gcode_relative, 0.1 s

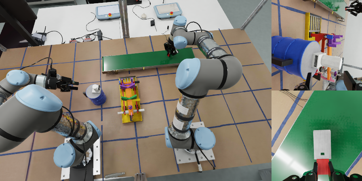R 666 -347 122, -1 0 -100, -82 -57 1, 19. L 409 342 228, -2 -90 -44, 11 -44 89, 56. Camera -36 -11 1019, 42 -3 -91, -11 -99 -2

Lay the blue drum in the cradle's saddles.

T1 G91 G1 X0.0 Y0.0 Z0.0 A0.0 B0.0 C0.0 S0.3
T2 G91 G1 X0.4 Y0.2 Z0.0 A0.0 B-0.5 C-0.3 S56.1
